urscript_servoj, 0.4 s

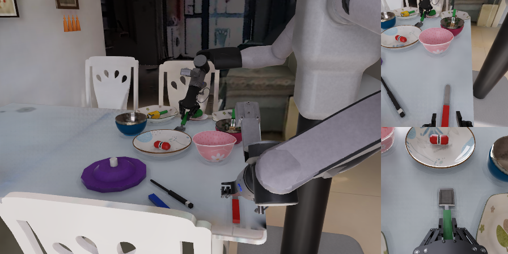R joints 28 43 -34 -74 7 11 68, 459 -181 39, 14 66 -74, 98 -21 0, 16. L joints 53 66 -23 -88 -30 -25 -70, 222 358 58, 16 -75 -64, -98 -21 0, 39. Camera 218 936 431, 18 -92 -36, -98 -19 0
servoj([0.4828, 0.7533, -0.5854, -1.2890, 0.1211, 0.1997, 1.1825]) # right
rq_move(198) # right
servoj([0.9294, 1.1463, -0.4076, -1.5349, -0.5312, -0.4339, -1.2222]) # left
rq_move(115) # left

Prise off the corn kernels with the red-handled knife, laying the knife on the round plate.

rq_move(255) # right
servoj([0.9480, 1.1654, -0.4055, -1.5313, -0.5392, -0.4444, -1.2081]) # left
rq_move(113) # left
